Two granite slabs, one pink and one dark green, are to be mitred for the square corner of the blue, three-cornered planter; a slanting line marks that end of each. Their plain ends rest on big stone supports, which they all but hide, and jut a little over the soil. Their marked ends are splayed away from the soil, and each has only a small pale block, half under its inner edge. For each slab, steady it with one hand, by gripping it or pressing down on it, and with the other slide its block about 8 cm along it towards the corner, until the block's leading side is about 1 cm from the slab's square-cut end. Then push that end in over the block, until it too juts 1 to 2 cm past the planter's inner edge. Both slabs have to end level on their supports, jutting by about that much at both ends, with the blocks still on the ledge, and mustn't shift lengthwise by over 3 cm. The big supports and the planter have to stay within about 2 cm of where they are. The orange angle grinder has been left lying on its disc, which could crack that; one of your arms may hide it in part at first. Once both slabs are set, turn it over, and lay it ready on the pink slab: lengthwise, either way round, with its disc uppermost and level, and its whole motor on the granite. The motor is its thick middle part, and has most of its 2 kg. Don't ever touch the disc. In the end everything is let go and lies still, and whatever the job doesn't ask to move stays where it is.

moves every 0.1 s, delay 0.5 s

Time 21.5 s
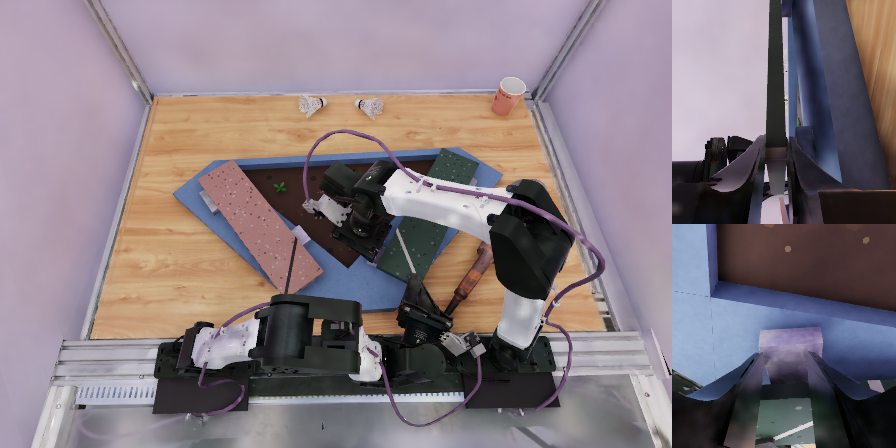C563 R519694331492600505550499587032 L543692315540507591498600493014

R498488502 L499523500500501504490
R499492501 L499523500500501505490
R500494501 L499523500500501506490
R499496502 L499522500500501506490
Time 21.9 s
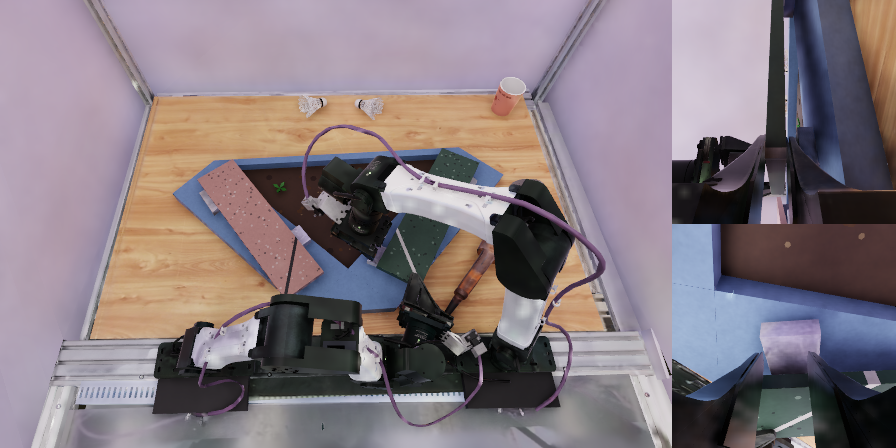C563 R519692331493600505550499587032 L544691315540506591500600493013

R499496502 L499522500500501506490
R498496502 L499522500501501507490
R499497502 L498522500501502507490
L497519501501502507490
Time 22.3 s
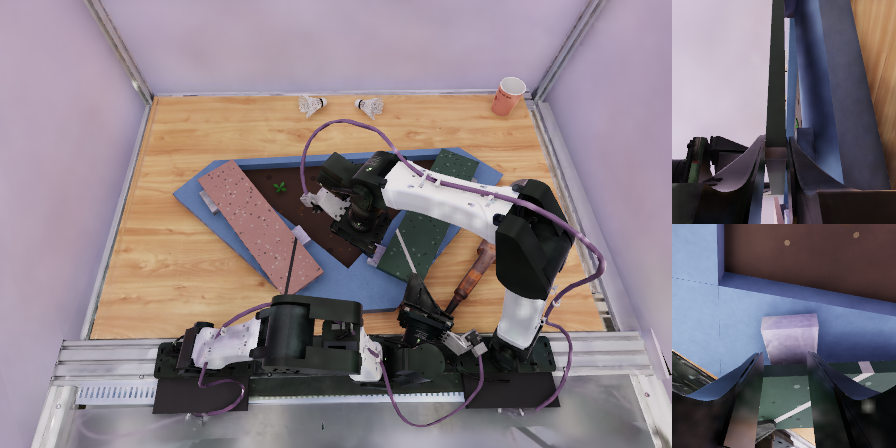C563 R518690332493600505550499587032 L544691315540506591502600493013

L498512501500502505490
L499506501500502503490
L499505501
L499505501
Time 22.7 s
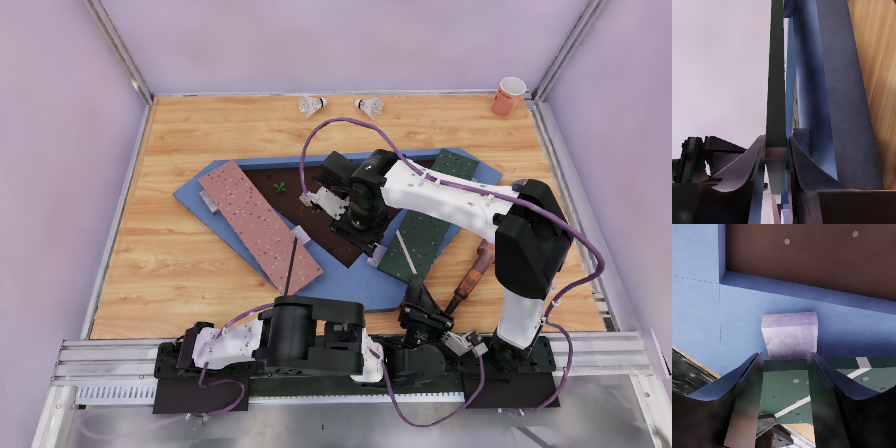C563 R518689332493600505550499587032 L544694315540506592501600493014

L498504501
L499504501
L500503500
L500502500
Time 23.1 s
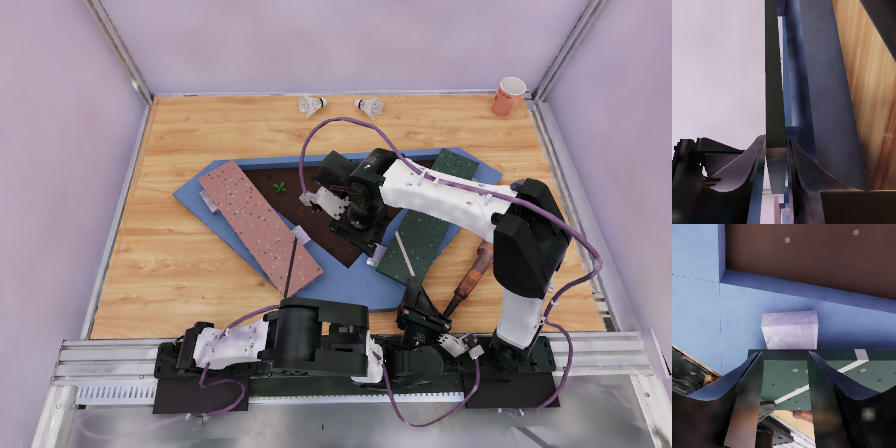C563 R518689332494600504550500587032 L543695315540506592498600494014

L500502500
L500502500
L500502500
L500502500
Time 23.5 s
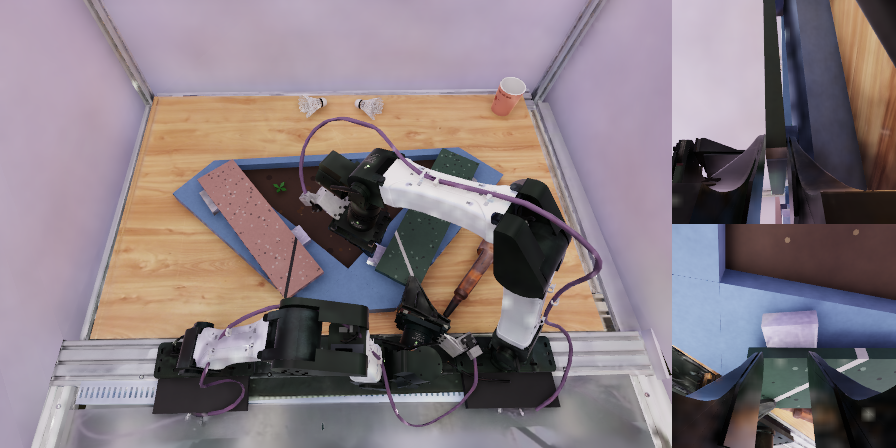C563 R518689332494600504550500587032 L543696315540507591497600494014

L500502500
L500502500
L500502500
hold
R500498504 L500501500499500500522
R502496506 L500501500499500500522
R503494509501500501500 L500501500497500502520
R506495509 L497505501496499504500
R509495510501500499500 L497505498496499505500
R511494510 L496503496498498504500
R512494510501500499500 L497502491499499503500
R513494510 L498500486500500502500
R514494511501500500500 L499500481501501502500
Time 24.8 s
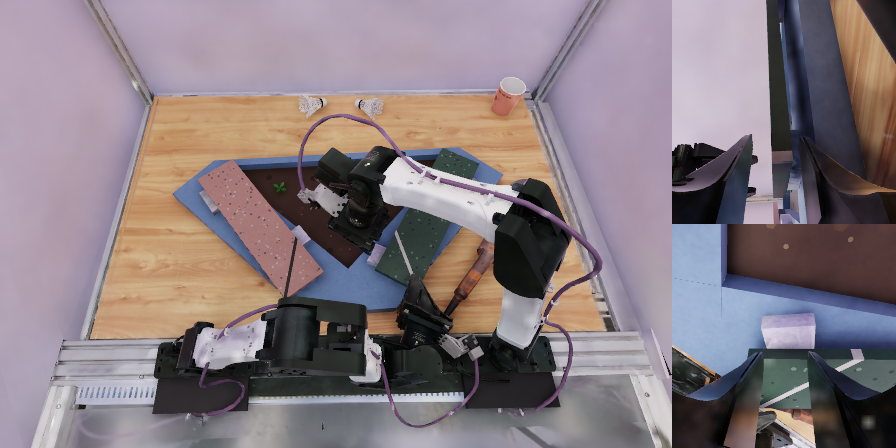C563 R517688333492600506550499587032 L544696315543509590497600492034

R514492511 L500500478501502502500
R515491510502500501500 L501499474501503502500
R515490510503500502500 L502498472501503502500
R516489509504500502500 L502496475501503501500
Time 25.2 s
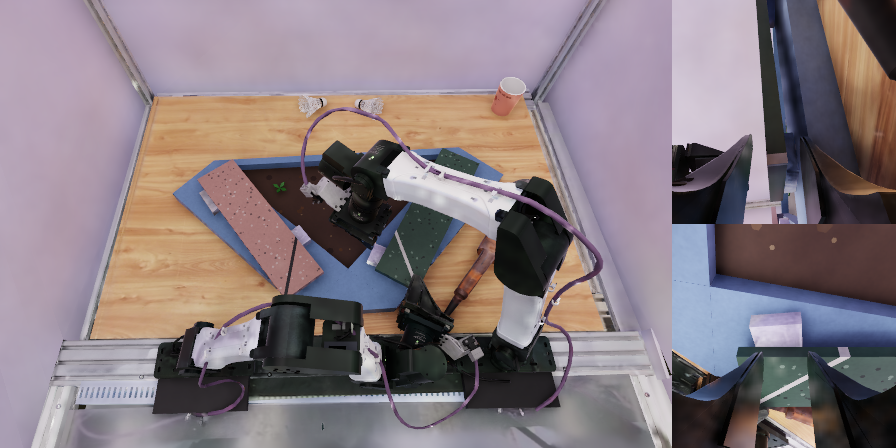C563 R519687336491599506550499586032 L545696314544512589496599489034

R517487508505500503500 L502493478501502499500
R519487506505500504500 L498489481499499490500
R521490505505499504500 L494486483497497482500
R521491505506499504500 L490483484493495475500
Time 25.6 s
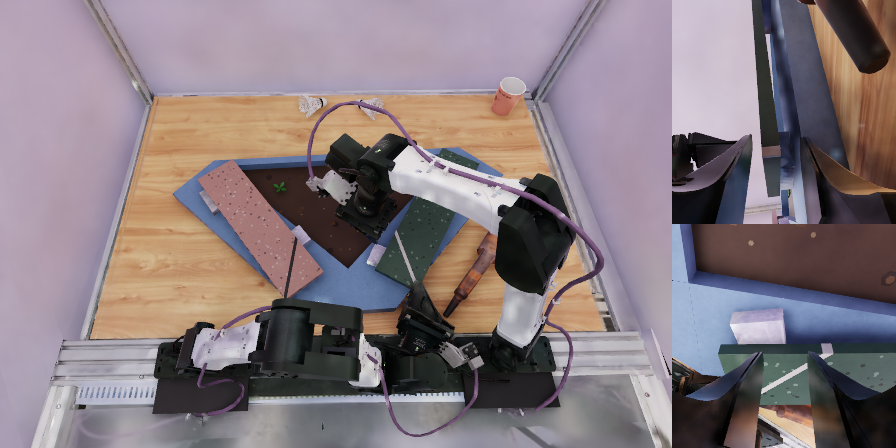C563 R521687339492599507551498586032 L546697310547513587493599489034

R521493504506499504500 L487480485491492470500
R520492503506500505500 L485478486488490468500
R520492503507500505500 L484475487487489467500
R520492502507500505500 L484475488485487466492
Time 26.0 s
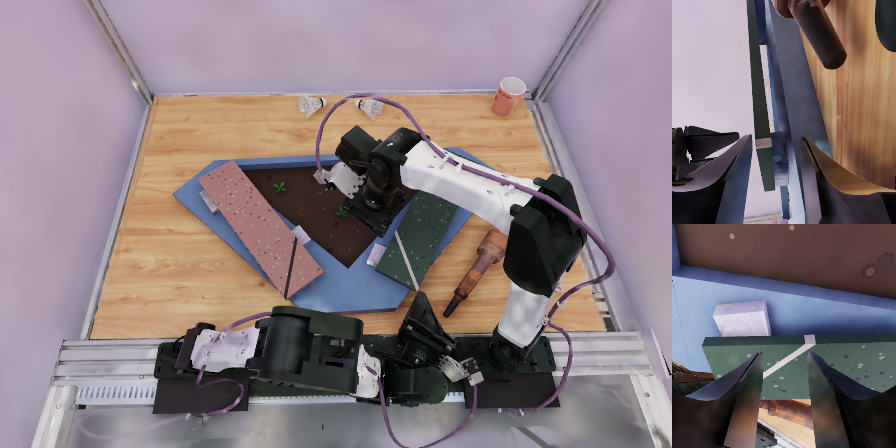C563 R525684342489599510552497585032 L546699304552514584493599488034

R520493502507499505500 L484477489483486467492
R519493501506499505500 L486483490483485469489
R519494501506500505500 L487488492483484473494
R518493501506500505500 L491491495484483475492
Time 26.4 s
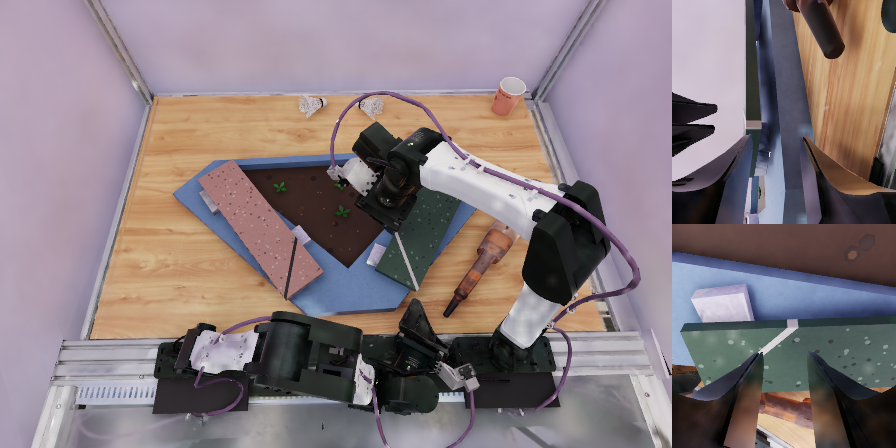C563 R531682343487598514553495585032 L544699301553511584513597479034

R518494500505499505500 L496491496484482476495
R517493501505499505500 L503486499485481475492
R516493501504499505500 L505482502486480476495
R516494502504499504500 L506478506487479478493
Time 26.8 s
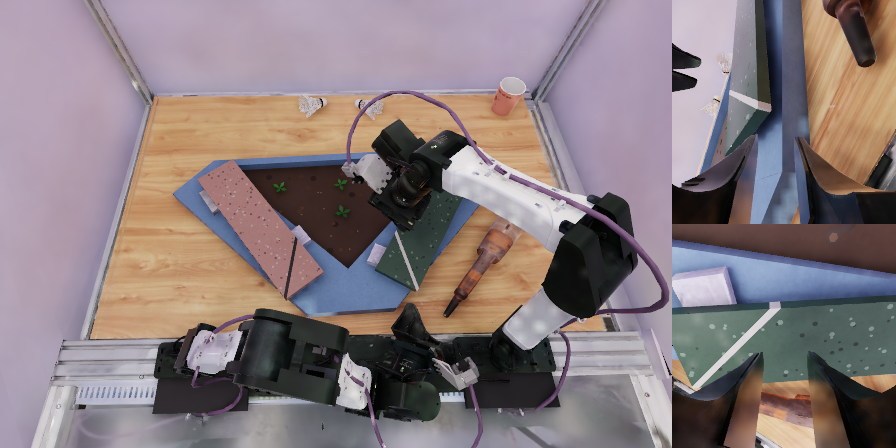C563 R537680343483597520554492584032 L541696299549512587541584465023

R515494502503499503500 L507476511488479479500
R515494503503499503500 L506478514488479482495
R515494503502499503500 L505484514488480485500
R515494504502499502500 L502490512488481489492
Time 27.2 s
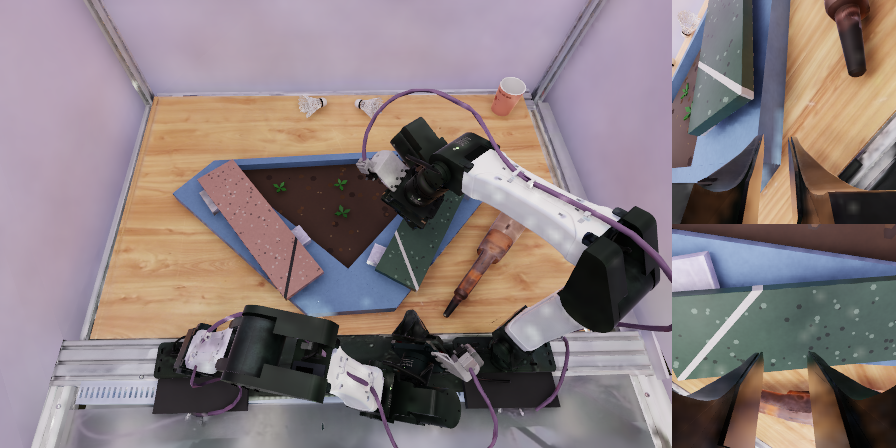C563 R542678344481595524555490583032 L544698297541521589561566456014

R515493504 L500492512487482490495
R513493504 L498494512487482490500
R513491505501499502500 L498494513487482490500
R512490507502499503500 L499499514487483489500
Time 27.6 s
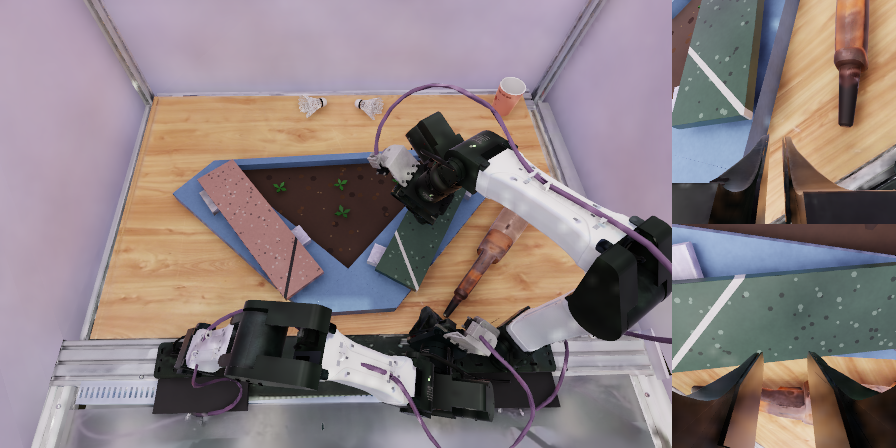C563 R545676346479594526556489583032 L549691299531527591581543459007

R511489509503499503500 L499503514487484489500
R510491510503499503500 L498507515486484489500
R509492509502498503500 L501508515487485489500
R506493507502498503500 L503505511492488491500
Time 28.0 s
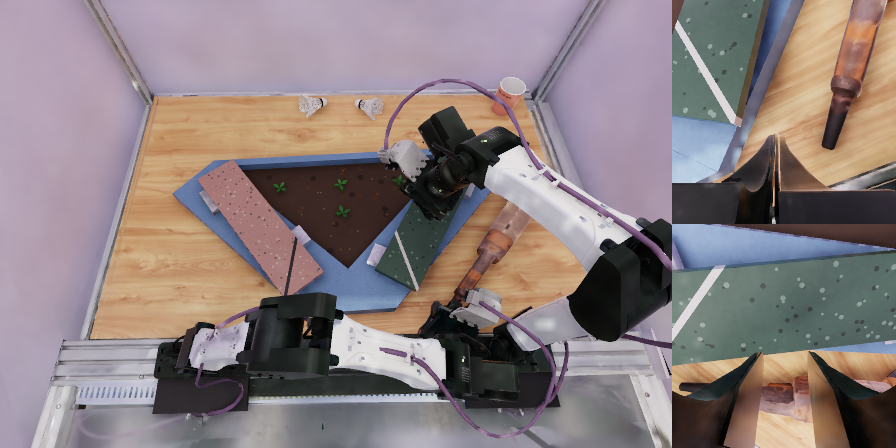C563 R550675348479594527556489582032 L552690302520540589592524469000

R505495506502498502500 L501504508497493495500
R504497505 L500504505502497498500
R504497506 L498503504504500500500
R504497506 L497503506505500502500
